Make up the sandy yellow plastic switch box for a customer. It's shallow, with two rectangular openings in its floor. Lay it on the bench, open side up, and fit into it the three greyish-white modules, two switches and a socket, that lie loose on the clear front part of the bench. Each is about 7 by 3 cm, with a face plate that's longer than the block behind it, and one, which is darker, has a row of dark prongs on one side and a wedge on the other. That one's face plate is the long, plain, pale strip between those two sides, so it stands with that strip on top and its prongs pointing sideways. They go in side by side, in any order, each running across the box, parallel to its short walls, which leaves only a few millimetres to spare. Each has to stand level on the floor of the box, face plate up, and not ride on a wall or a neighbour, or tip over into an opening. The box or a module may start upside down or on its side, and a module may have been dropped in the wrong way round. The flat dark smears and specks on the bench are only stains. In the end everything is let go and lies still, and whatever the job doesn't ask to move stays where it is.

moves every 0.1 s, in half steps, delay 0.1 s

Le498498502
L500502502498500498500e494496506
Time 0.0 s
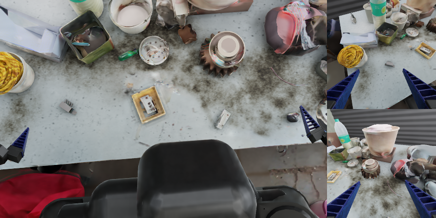C581 R603694290455527585589502546104e610646173 L400696272525559577595502468103e408654159

L502504506494500498500e487490511
L503506508490498495500e481486517
L503508510486498495500e476482522
L503510514484498495500e472476528
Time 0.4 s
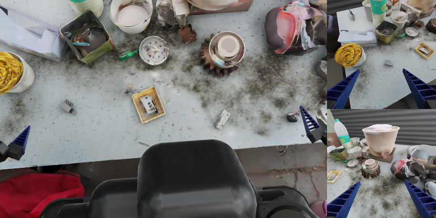C581 R603694290455527585589502546104e610646173 L400697274526563573595496469103e404651163

L505510516482498495500e468472534
L507512518480498495500e467470540
L509514521478496495500e465470548
L510516525478496493500e464468554
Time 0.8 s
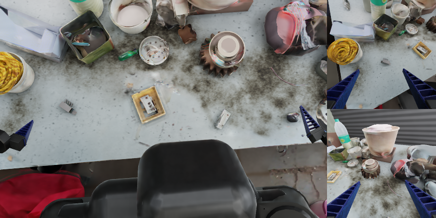C581 R603694290455527585589502546104e610646173 L402699277528570566595489472103e398646170

L514518527476494494500e464466562
L518520529474492494500e465466570
L522520532474492496500e469466576
L524522534472492498500e472468584
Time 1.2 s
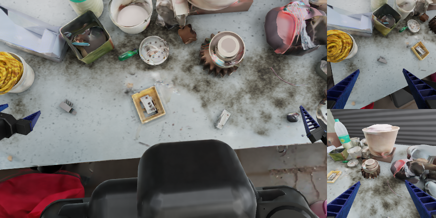C581 R603694290455527585589502546104e610646173 L406703284528581552596479481103e390639185

L530524534472490498500e476470591
L534526536474488498500e482472593
L538530535474488500500e489476598
L544532535474488502500e495480604
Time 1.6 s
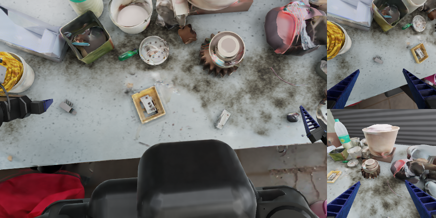C581 R603694290455527585589502546104e610646173 L412708290526588539597475493103e387634202

L550532535476488502500e501486604
L556534534476486502500e509492607
L560538532478486505500e517496605
L566540530480486507500e525500606
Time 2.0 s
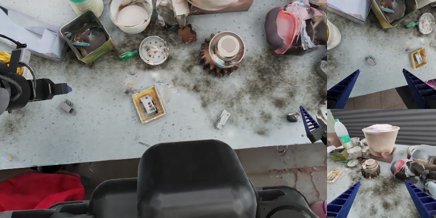C581 R603694290455527585589502546104e610646173 L423715298521595525597477508103e388631223

L571540525482486507500e531504602
L577540519482486505500e538510597
L579542515484486505500e542516593
L581544511485486507500e546520587
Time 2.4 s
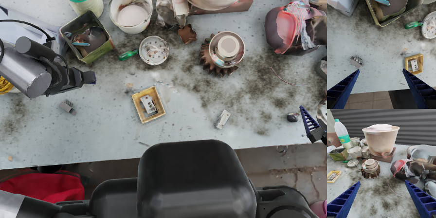C581 R603694290455527585589502546104e610646173 L439724302515598514596483522103e394632244

L582544503485486507500e553522582
L584542500488488505500e555524574
L582540495490488505500e556526566
L581538489490488505500e556528558
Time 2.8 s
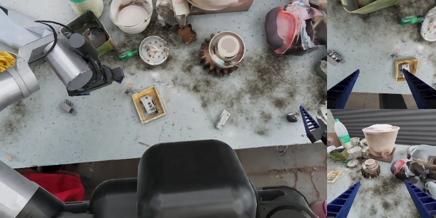C581 R603694290455527585589502546104e610646173 L458734303509600504593490535103e406638262

L579536485492488505500e557528552
L575534483494488504500e555528544
L569532481494490504500e552528538
L563528480494492504500e550526531
